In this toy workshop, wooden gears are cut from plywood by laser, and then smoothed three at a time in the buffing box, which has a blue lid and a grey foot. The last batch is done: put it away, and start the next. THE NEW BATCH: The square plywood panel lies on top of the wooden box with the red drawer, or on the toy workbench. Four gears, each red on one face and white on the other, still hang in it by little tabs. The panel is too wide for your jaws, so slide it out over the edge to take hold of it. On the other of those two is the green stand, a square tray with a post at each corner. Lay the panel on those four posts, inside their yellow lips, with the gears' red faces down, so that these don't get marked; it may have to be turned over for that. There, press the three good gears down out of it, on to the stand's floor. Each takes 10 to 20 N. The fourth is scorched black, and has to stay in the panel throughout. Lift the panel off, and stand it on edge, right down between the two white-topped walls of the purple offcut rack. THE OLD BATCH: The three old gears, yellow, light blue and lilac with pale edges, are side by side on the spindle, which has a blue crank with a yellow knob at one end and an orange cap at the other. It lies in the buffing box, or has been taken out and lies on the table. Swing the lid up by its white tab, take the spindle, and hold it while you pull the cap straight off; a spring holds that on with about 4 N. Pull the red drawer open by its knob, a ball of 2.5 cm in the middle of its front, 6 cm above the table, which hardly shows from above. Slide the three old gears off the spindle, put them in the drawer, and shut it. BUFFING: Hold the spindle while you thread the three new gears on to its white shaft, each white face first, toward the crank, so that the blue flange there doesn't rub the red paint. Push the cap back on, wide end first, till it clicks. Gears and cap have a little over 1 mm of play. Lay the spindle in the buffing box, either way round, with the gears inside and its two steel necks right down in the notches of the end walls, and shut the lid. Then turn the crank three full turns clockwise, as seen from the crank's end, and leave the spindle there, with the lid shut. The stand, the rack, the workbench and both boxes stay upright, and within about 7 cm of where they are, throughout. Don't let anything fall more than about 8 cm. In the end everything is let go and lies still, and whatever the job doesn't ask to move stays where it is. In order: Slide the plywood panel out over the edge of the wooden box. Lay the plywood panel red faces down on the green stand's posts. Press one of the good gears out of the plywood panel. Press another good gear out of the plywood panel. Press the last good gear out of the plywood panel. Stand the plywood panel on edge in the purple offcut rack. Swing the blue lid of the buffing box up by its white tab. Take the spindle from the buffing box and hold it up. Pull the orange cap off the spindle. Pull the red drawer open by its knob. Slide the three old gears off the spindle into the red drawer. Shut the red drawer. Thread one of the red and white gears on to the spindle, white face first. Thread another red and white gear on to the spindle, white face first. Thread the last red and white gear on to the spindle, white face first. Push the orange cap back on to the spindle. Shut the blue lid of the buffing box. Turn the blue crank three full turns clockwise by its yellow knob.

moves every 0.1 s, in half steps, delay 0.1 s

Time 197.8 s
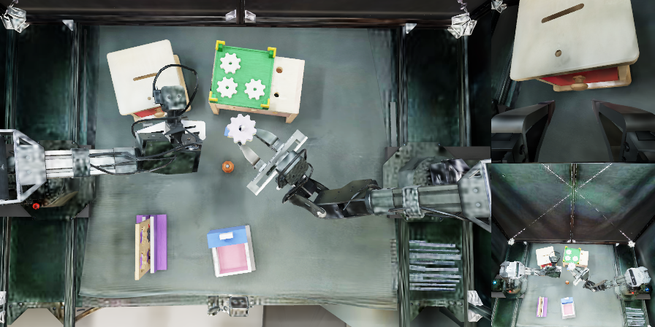C587 R497661276426500567433499426017 L452700289459577548409463482046

L506506515
L504504513
L505498511
L503496508
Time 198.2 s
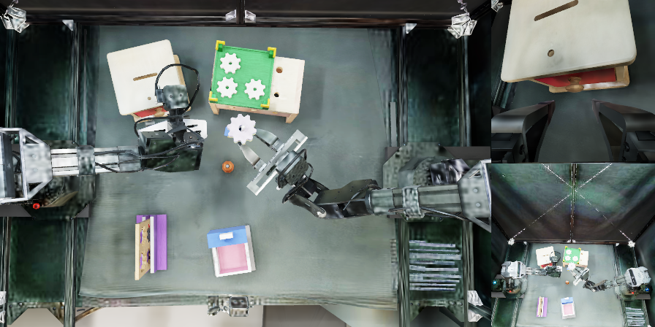C587 R497661276426500567433499426017 L452702290459577549409463481046

L503494506
L501492508
L501492506
L501494506
L501492506
L503492506
L503492506
L501492506
L503492506
L503492506
L501492508
L503492506
L501492508
L501494506
L503492506
L503492506
L501492506
L503492506
L503492508
L503494508
L503492506
L503492506
L501492506
L496504516
L489516525
L480524532
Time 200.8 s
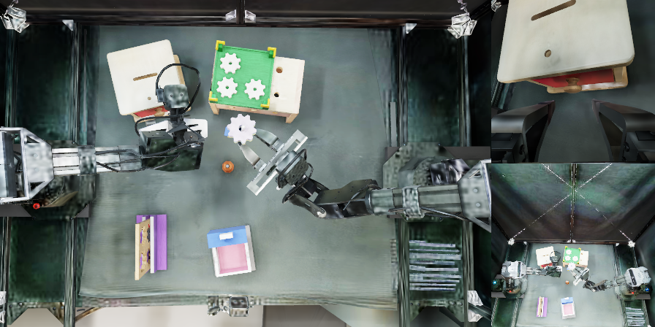C587 R497661276426500567433499426017 L453703291460577549409464481046

L474528533
L481518524
L488506513
L493498505
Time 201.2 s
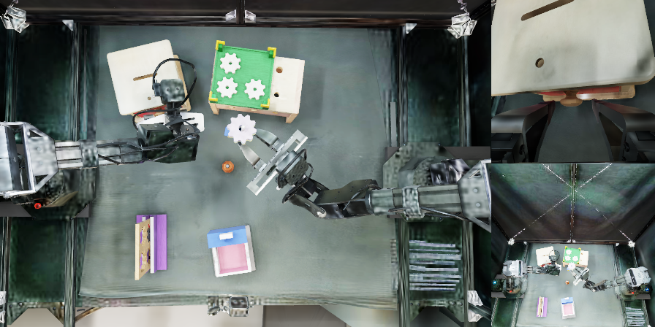C587 R497661276426500567433499426017 L450707295460578549408464481046

L493496505
L493496505504498502460
L495496505504500502460
L493496505504500502469
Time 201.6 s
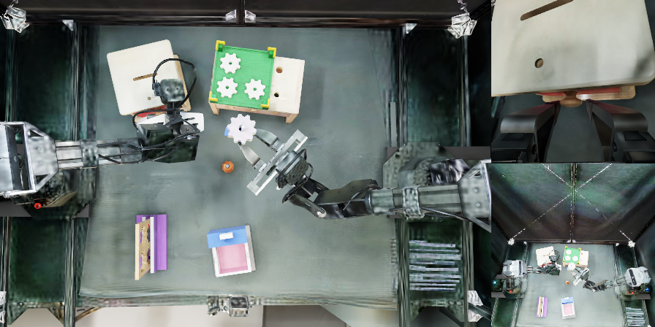C587 R497661276426500567433499426017 L450707295459577549409464481029

L495498505504498502476
L495496505504500502476
L495498505504500502476
L502498482
L509496461
L513496443
L514498435
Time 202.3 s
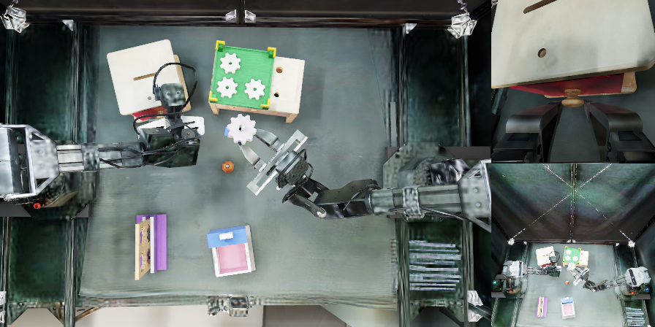C587 R497661276426500567433499426017 L451707291459577549409464481026

L514496435
L514496435
L507496459
L507496463
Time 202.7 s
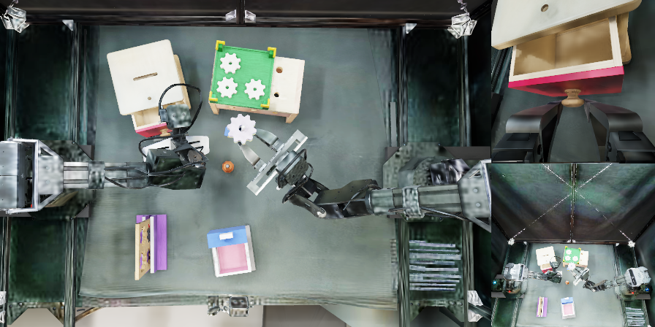C587 R497661276426500567433499426017 L454707281459577549409464481026

L509496463
L509496459
L506496471
L503496478
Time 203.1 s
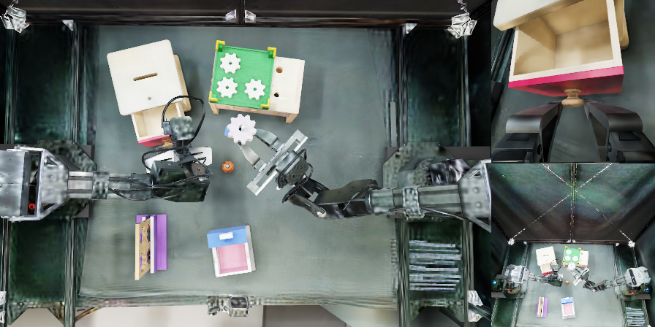C587 R497661276426500567433499426017 L455707275459577549409464481026

L503494480
L503496478
L503496478
L503496480
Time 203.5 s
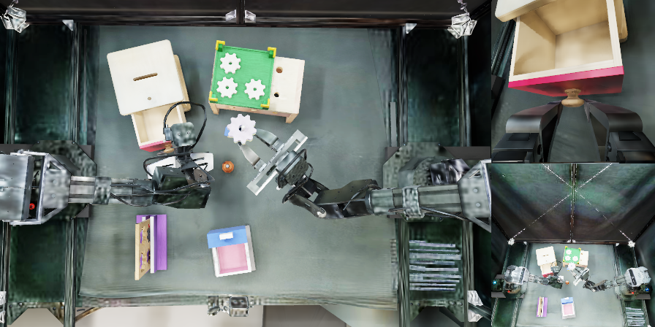C587 R497661276426500567433499426017 L456707272459577549409464481026

L503496480
L504496482
L502496488
L499496492
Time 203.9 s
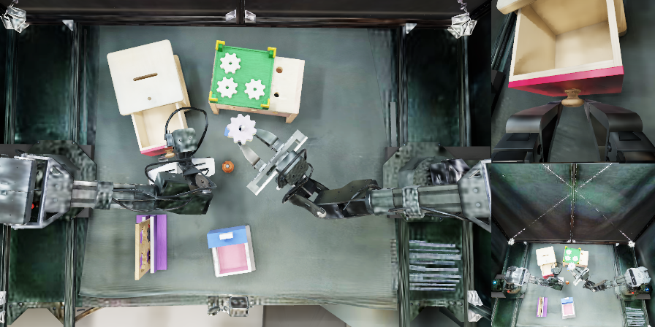C587 R497661276426500567433499426017 L457707269459577549409464481026

L499494496
L499494496
L501494496
L499496496
L499494496
L499494496
L499494496
L499494496
L499496496
L500496498
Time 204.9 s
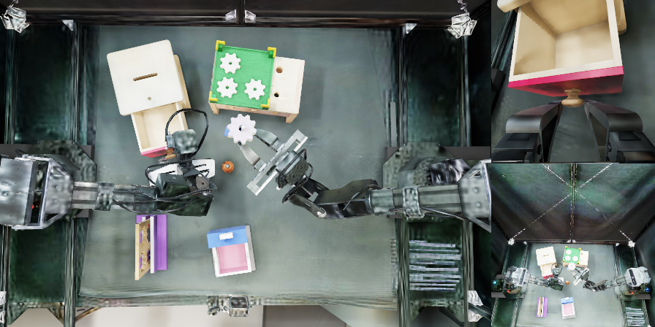C587 R497661276426500567433499426017 L457707268459577549409464481026

L500496500
L498496502
hold
L498496502
L498496502
L498496502
L498496502
hold
hold
L500496502
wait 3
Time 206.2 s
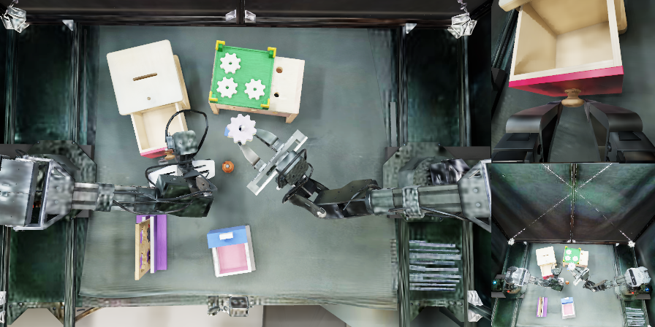C587 R497661276426500567433499426017 L456707268458576549409463480026

hold
L502498502500500498526
L502498502500500498526
L502498500500500498520
hold
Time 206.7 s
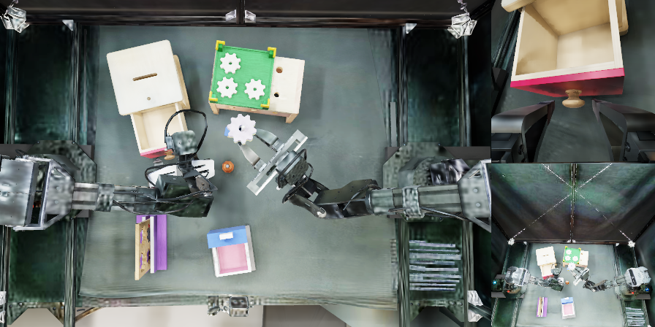C587 R497661276426500567433499426017 L456707268458576550409463479048

L504500501
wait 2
L516470486
L528438473
L534406472496502485500
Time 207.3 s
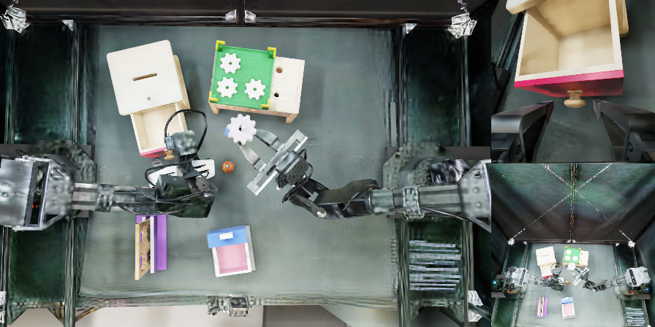C587 R497661276426500567433499426017 L457704267457575550410463478049

L535392480494502471500
L550414488491504461500
L566440490490508456500
L572464489488514456500
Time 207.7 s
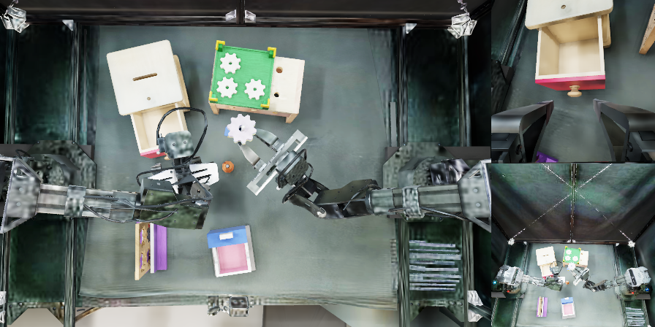C587 R497661276426500567433499426017 L463689264470582548405477479049

L570474489488516454500
L568476489488518454500
L562476488490518456500
L556478489491520459500
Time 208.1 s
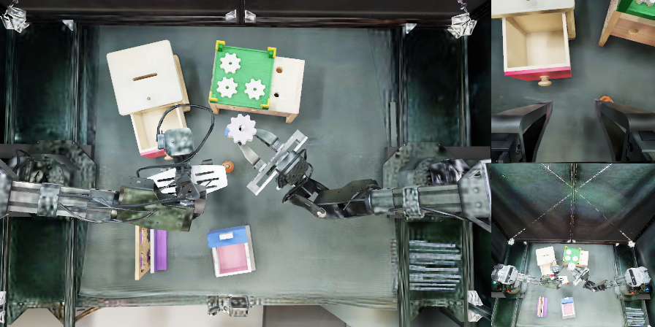C587 R497661276426500567433499426017 L475684262497590544401503488049

L552476489491520459500
L546474486491520459500
L544472486491520459500
L538470487491520459500
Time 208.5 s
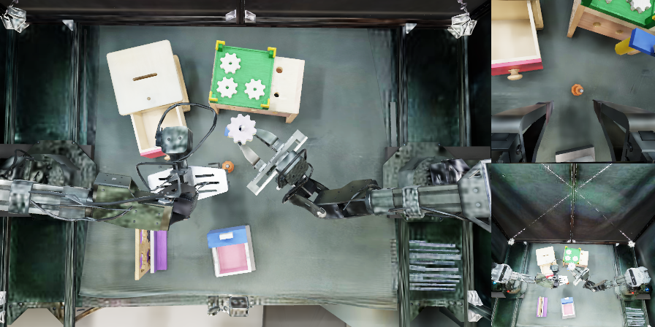C587 R497661276426500567433499426017 L483680260524589538404527497049

L538468487491520457500
L532466488491518457500
L528466489491518457500
L523466491491518459500
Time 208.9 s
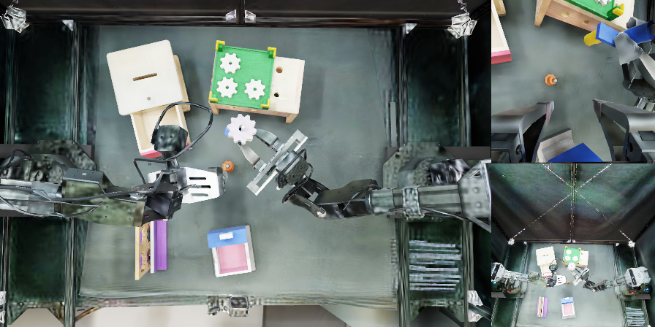C587 R497661276426500567433499426017 L488674257550581529414551504049

L521466493491518459500
L517468496493518457500
L512468498493518457500
L508468501493516457500
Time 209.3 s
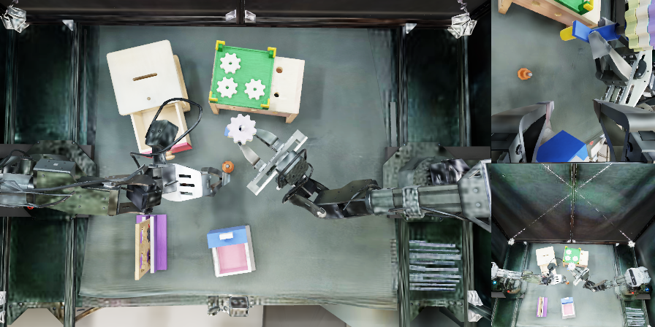C587 R497661276426500567433499426017 L491668256572567519431572508049

L505470505493514457500
L501472510493512457500
L498472514494512455500
L495474524496510455500
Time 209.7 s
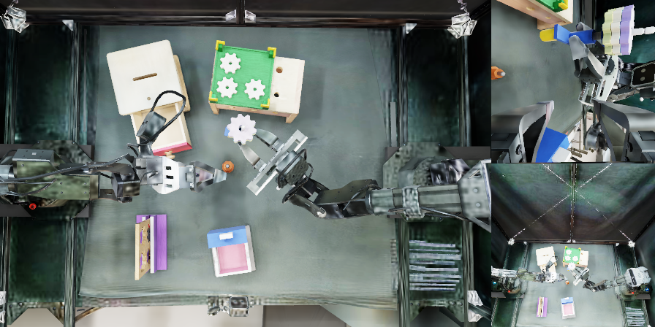C587 R497661276426500567433499426017 L491662257588546511453588507049

L492472527496508455500
L489470541494502453500
L483466550492498453500
L476468557497494459500
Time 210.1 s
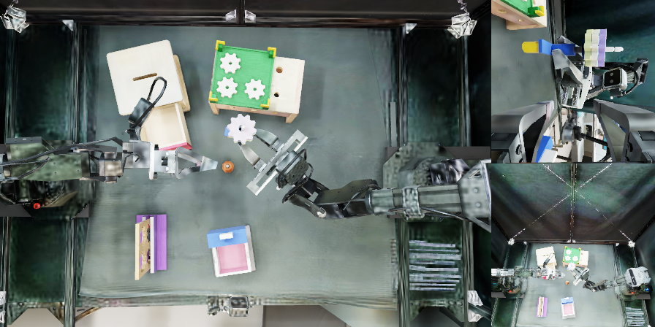C587 R497661276426500567433499426017 L489657263598521507479598505049

L473476553498492469500
L476484545501494476500
L481488538500494482500
L500494528502496488500
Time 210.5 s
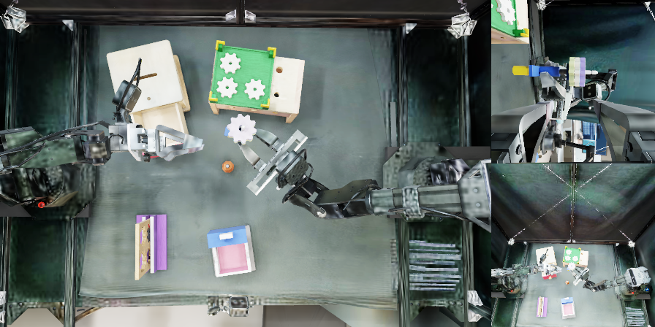C587 R497661276426500567433499426017 L484652272599503511497600503049

L514502518501498494500
L521504513
L523498513
L523494513503498494500
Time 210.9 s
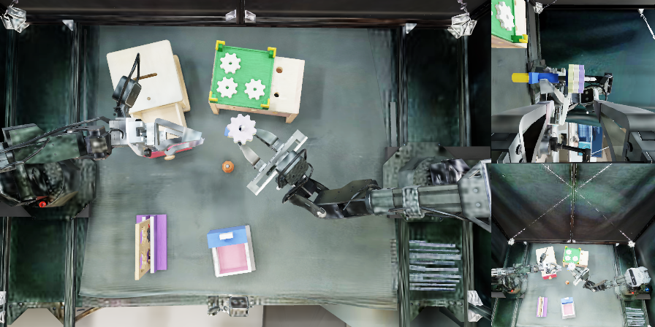C587 R497661276426500567433499426017 L485653274599500512499600501049

L525492513503498494500
L525492513503498494500
L521490509505498495500
L513492508
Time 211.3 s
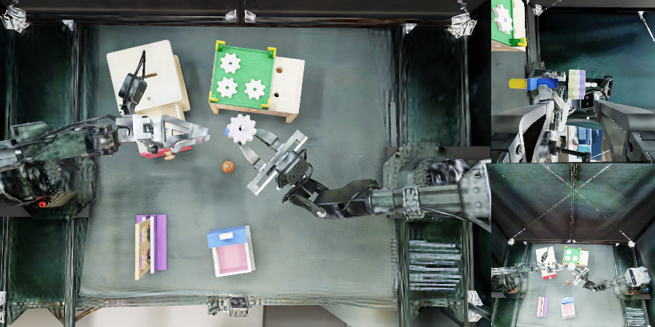C587 R497661276426500567433499426017 L488653276599500514500600501049

L510492501
L510492501
L510492501
L510494501
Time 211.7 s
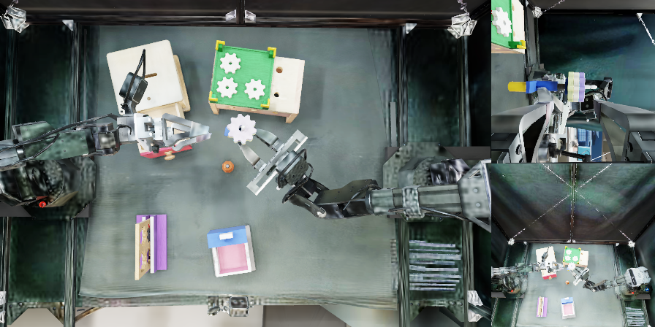C587 R497661276426500567433499426017 L488653276599499514500600502049

L510492501
L510492499
L508492501
L508494499
L508494499
L508494501
L508494501
L508494499
L510492501
L508494501
L508492501
L508494501
L508494501
L510492501
L510492501
L508494501
L508494501
L508494501
L508494501
L508494501
L522494503502504498500
L534494504502506496500
L531494506
L527492508
L525492509
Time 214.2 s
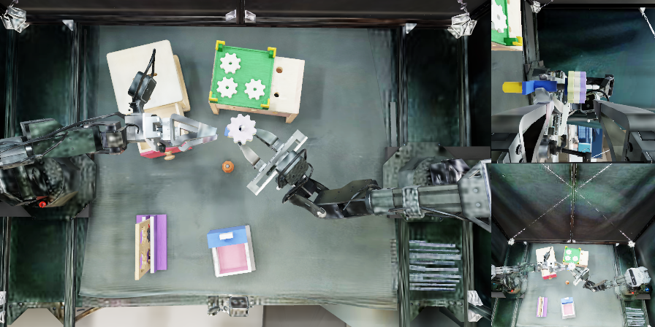C587 R497661276426500567433499426017 L492653276599500511500600502049

L527492508
L522492505
L522492503504502497500
L522492501
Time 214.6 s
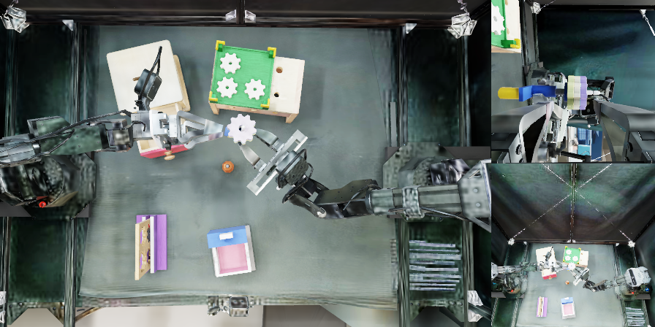C587 R497661276426500567433499426017 L494653277599500512500600501049

L526492501
L522492501
L516494500
L510494499
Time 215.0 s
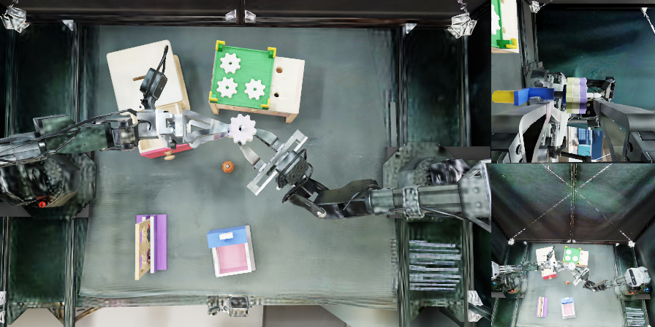C587 R497661276426500567433499426017 L496653277599500511500600502049

L510492501
L508494501
L508494499
L508494499
L508492501
L508494501
L508494499
L508494501
L508494499
L508494499
L508494499
L508494499
L508494499
L508494499
L506494501
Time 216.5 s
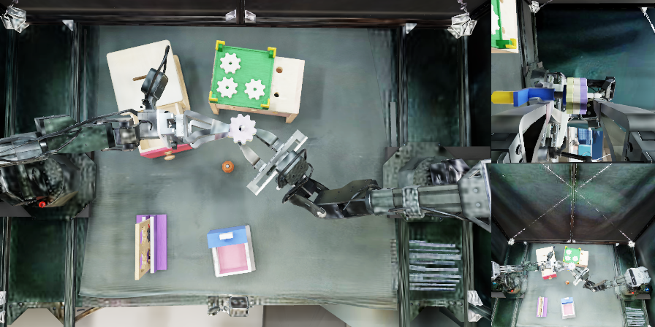C587 R497661276426500567433499426017 L497653277599499511500600502049

L504494501
L502496500
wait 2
L504496501
L504496502
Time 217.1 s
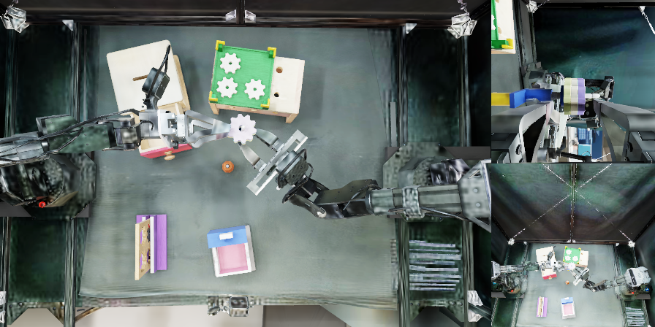C587 R497661276426500567433499426017 L498652277599498511501600503049

hold
hold
hold
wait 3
L500500500498500500460
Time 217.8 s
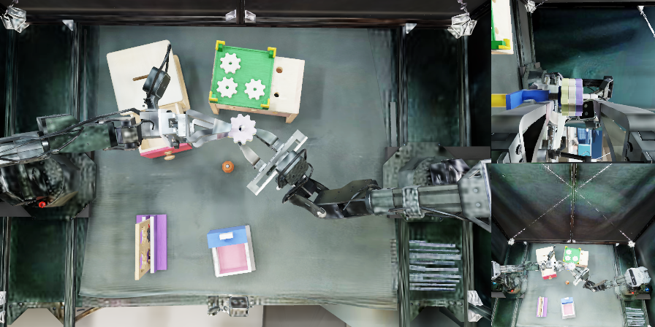C587 R497661276426500567433499426017 L498651278599498511502600503049

L500500500498500500460
L500500500498500500465
L500502500500500500475
L500502500500500500475
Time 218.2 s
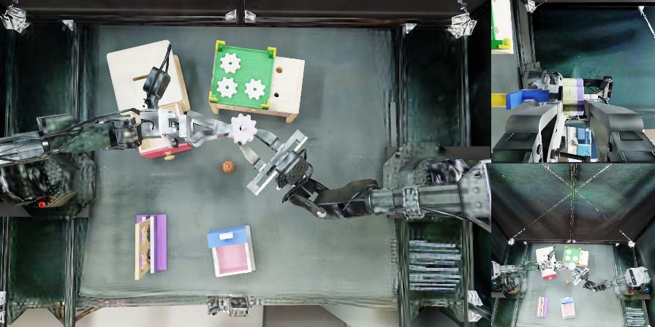C587 R497661276426500567433499426017 L498651278599498511502600503026

L500502500500500500475
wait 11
L500484500
L500466500
L500452502
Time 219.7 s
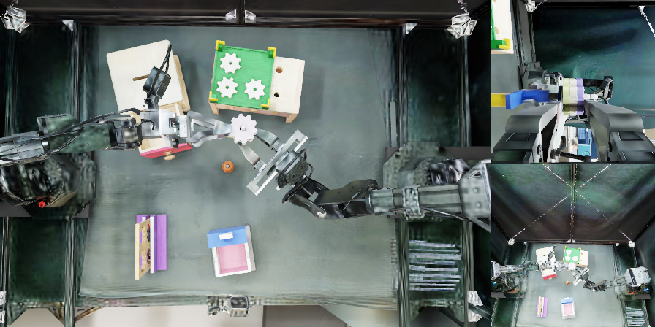C587 R497661276426500567433499426017 L498651277599499511501600503026

L500440500
L500438500
L500438500
L500428502
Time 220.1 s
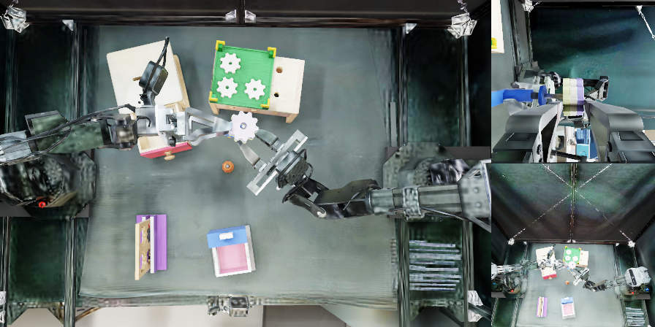C587 R497661276426500567433499426017 L498644277599499511500600502026

L499418506502498498490
L498422530510486503490
L497434552515474508490
L491442555516468514490
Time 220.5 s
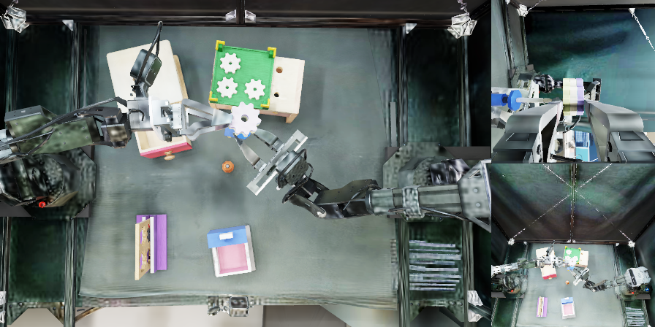C587 R497661276426500567433499426017 L498633280599501515498600505026

L486446547516468518490
L481456526515474526490
L478466513512478532490
L477486505510484536490
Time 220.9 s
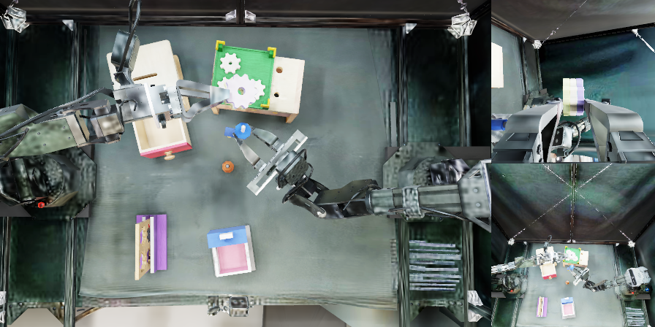C587 R497661276426500567433499426017 L496627288594514533481597514026

L477502505505488537490
L476518511499490538490
L474528517497490540490
L473544521495492542490
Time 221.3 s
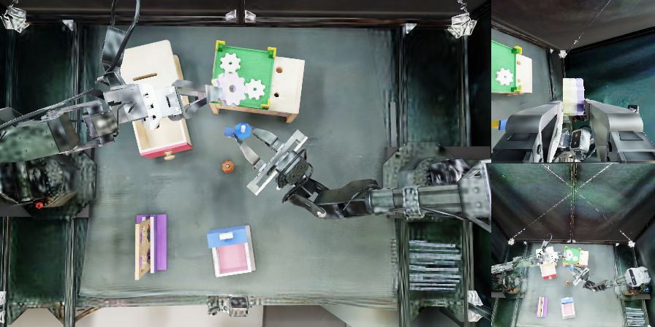C587 R497661276426500567433499426017 L492629289585534540457589515026

L469552522493492541490
L465558524493492539490
L460560529491492539490
L458564527489494541490
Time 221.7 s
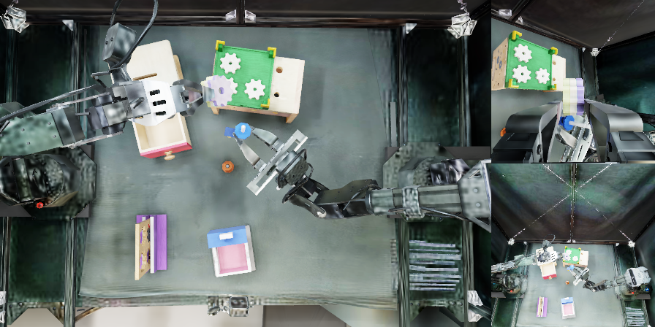C587 R497661276426500567433499426017 L486640291572557540435575511026

L455562522489494541490
L470538516493496525490
L466538512491496525490
L460548511488498529490
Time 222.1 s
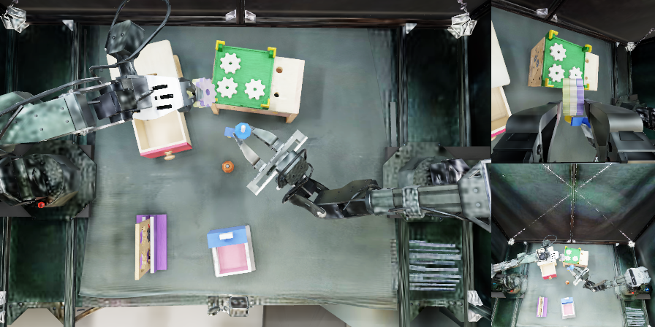C587 R497661276426500567433499426017 L480650294557574537419559506026

L468534510491498523490
L465536506489498525490
L458546501486500530490
L446552495483502536490
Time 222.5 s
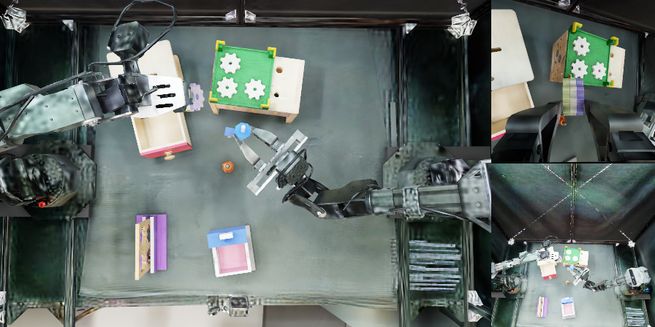C587 R497661276426500567433499426017 L474659293544585531411545503026

L442552493481502536490
L440548484479504536490
L440544478477504535490
L458532484485502524490
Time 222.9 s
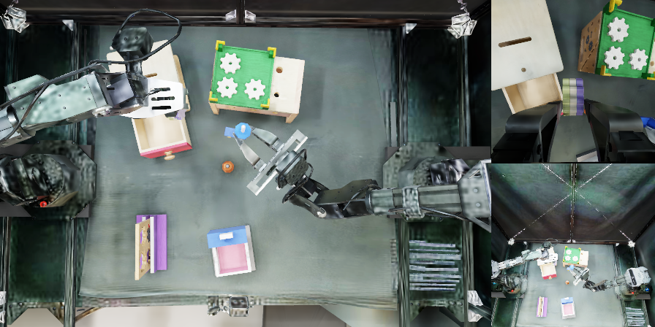C587 R497661276426500567433499426017 L465667291525595519403525504026

L460528485485502522490
L460524481485504520490
L458524480485504522490
L467518488490502517490
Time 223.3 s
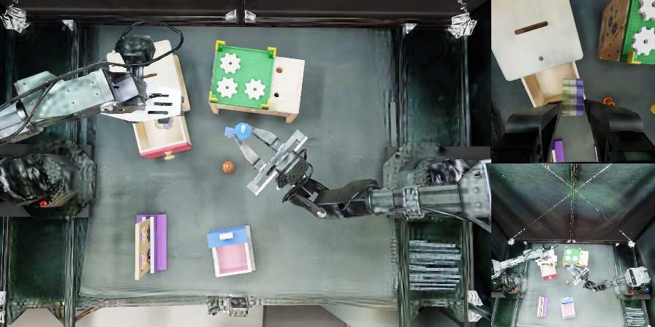C587 R497661276426500567433499426017 L459671287514599510401513507026

L475518491492500513490
L479520493493498509490
L480522495495498507490
L482520498495498507490
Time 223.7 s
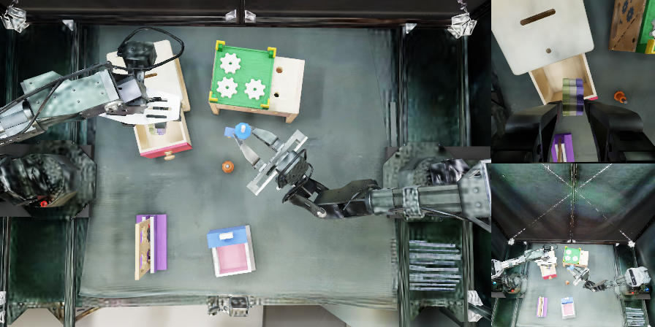C587 R497661276426500567433499426017 L456674285508600505401508509026

L482518496495498507490
L482518496495498507490
L482518496495498507490
L486512498497498506490
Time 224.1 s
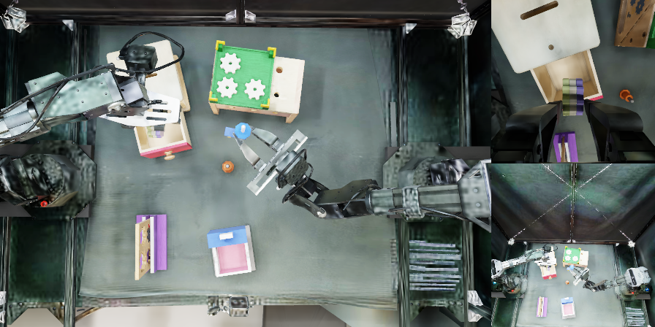C587 R497661276426500567433499426017 L455677284505600502401505509026

L488508500
L490504501
L490504501
L490504503
L492504503
L490504501
L490504503
L490504503
L492502501
L492502503
L490504503
L492502501
L490502503
L492502503
L490504503
L490504503
L492502503
L490504503
L492502501
L490504503
L492502503
L492502503
L490504503
L490502501
L492524503
L490546503
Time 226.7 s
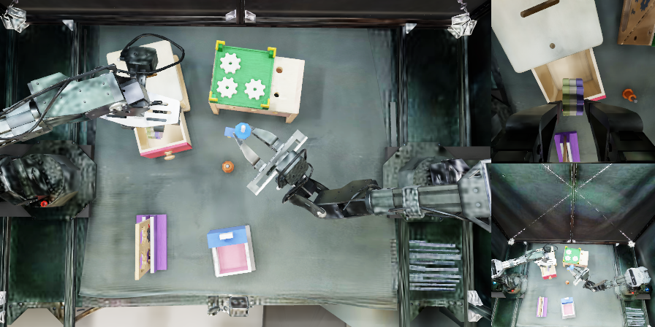C587 R497661276426500567433499426017 L454678284504600501401504510026

L492558503
L492560503
L492556503
L492550503
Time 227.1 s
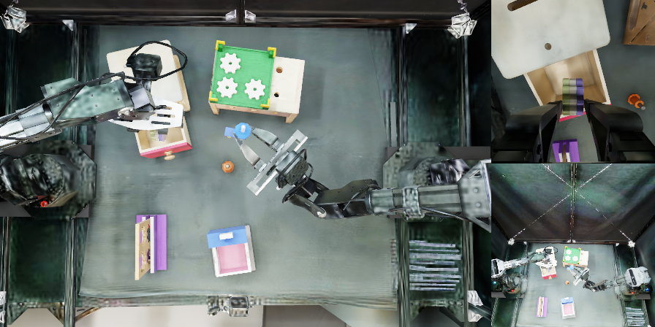C587 R497661276426500567433499426017 L454687284504600501401504510026

L492542503
L490526503
L490522503
L490522503
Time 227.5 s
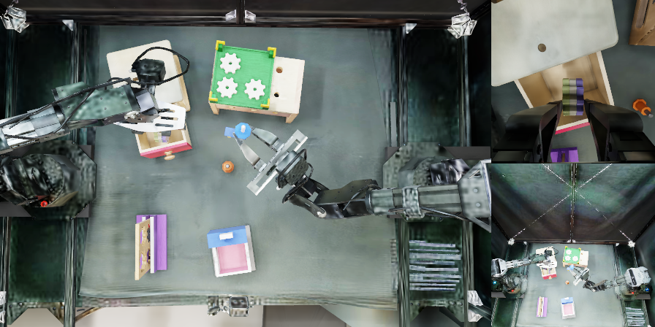C587 R497661276426500567433499426017 L455693284504600501401504510026

L490522503
L490520503
L490520503
L490522503
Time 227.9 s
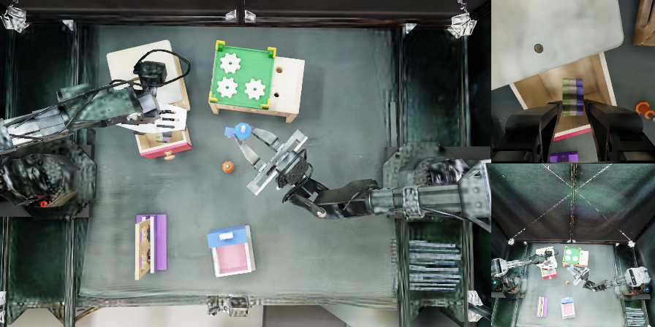C587 R497661276426500567433499426017 L455696284504600501401504510026

L489516505
L490510503
L490506503
L490504503
